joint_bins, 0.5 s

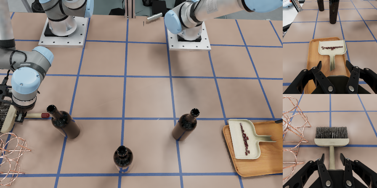R joints 82 -64 116 -149 -118 80, 547 -442 34, 1 -48 -88, -100 0 -1, 60. L joints -48 -134 -64 -96 66 138, 651 636 104, -1 -55 -84, -100 1 0, 87. Camera 872 47 801, -49 4 -87, 1 100 4

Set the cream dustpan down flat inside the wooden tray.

128 119 126 139 128 128 254 128 128 128 128 128 128 255
